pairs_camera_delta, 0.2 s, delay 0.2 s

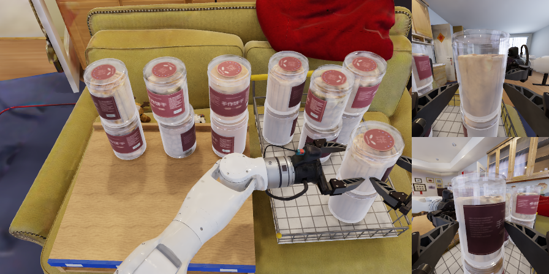R 427 82 811, -68 -54 50, 73 -53 42, 87. L 361 69 836, 100 -9 4, 9 75 -65, 87. Camera 966, -4 -65 -76

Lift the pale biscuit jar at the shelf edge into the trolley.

R: position x=+15 y=+18 z=-3 rotation rx=-0.5 ry=+1.2 rz=-0.2 | L: position x=-21 y=+1 z=-2 rotation rx=+1.0 ry=+0.9 rz=-0.2
